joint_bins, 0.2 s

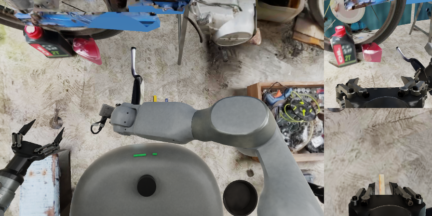R joints -3 92 -95 63 82 -31 12, 343 153 16, 11 30 -95, 94 -33 0, 32. L joints 115 -64 -51 -115 -23 10 21, 298 328 240, 77 -24 -59, -29 -96 2, 97. Camera 305 0 894, 7 -8 -99, -1 -100 7

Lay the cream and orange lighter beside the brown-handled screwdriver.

128 128 128 128 128 128 128 84 128 128 128 128 128 128 128 255
